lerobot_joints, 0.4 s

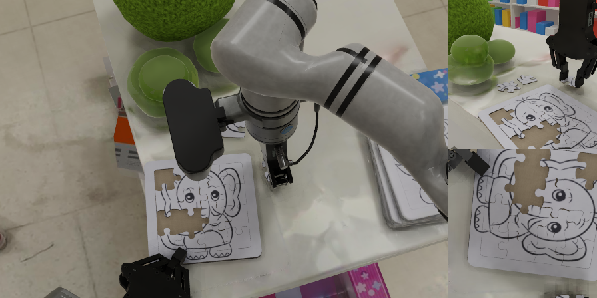R joints 93 102 -111 -28 -118 -98 131, 417 -76 22, -1 -9 -100, 100 -6 0, 25. L joints 13 -108 107 116 115 45 -133, 344 66 13, 61 -65 -45, -73 -69 0, 0. Camera 125 79 839, 37 -12 -92, -30 -95 0
{"right_j1.pos": 92.8, "right_j2.pos": 101.9, "right_j3.pos": -110.7, "right_j4.pos": -28.4, "right_j5.pos": -117.8, "right_j6.pos": -97.8, "right_j7.pos": 130.8, "right_grip.pos": 41, "left_j1.pos": 13.4, "left_j2.pos": -107.6, "left_j3.pos": 107.0, "left_j4.pos": 116.0, "left_j5.pos": 114.8, "left_j6.pos": 45.1, "left_j7.pos": -132.8, "left_grip.pos": 0}

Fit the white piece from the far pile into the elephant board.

{"right_j1.pos": 94.6, "right_j2.pos": 102.4, "right_j3.pos": -110.8, "right_j4.pos": -30.7, "right_j5.pos": -117.4, "right_j6.pos": -98.6, "right_j7.pos": 125.2, "right_grip.pos": 24, "left_j1.pos": 13.4, "left_j2.pos": -107.6, "left_j3.pos": 107.0, "left_j4.pos": 116.0, "left_j5.pos": 114.8, "left_j6.pos": 45.1, "left_j7.pos": -132.8, "left_grip.pos": 0}
